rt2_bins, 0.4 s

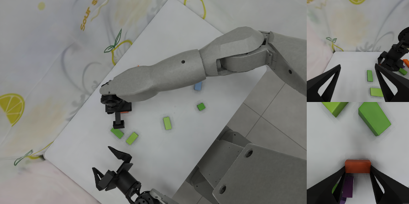R 535 81 14, -15 15 -98, 72 69 -1, 57. L 447 248 191, 94 2 -35, 1 -100 -1, 89. Camera 406 17 839, 4 -6 -100, -79 -61 0

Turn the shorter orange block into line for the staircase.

0 128 128 128 129 129 129 208 128 128 128 128 128 128 3
